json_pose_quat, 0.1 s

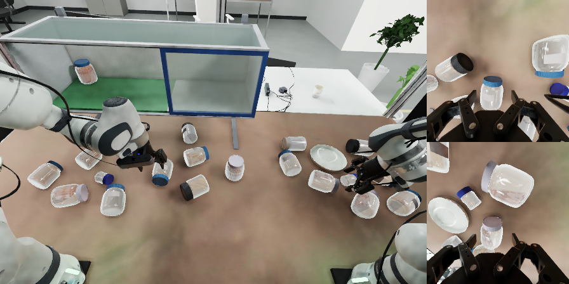R 355 -544 119, 21 29 -94, -95 29 -12, 88. L 380 280 129, 5 -12 -99, -10 99 -13, 87. Camera -144 34 822, 71 -1 -71, 2 -100 3
{"right": {"position": [0.355, -0.544, 0.119], "rotation": [0.172, -0.596, 0.783, 0.053], "gripper": 0.088}, "left": {"position": [0.380, 0.280, 0.129], "rotation": [0.022, -0.054, 0.996, -0.062], "gripper": 0.087}}

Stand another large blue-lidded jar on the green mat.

{"right": {"position": [0.367, -0.556, 0.116], "rotation": [0.154, -0.565, 0.808, 0.064]}, "left": {"position": [0.379, 0.272, 0.123], "rotation": [0.040, -0.030, 0.998, -0.050]}}
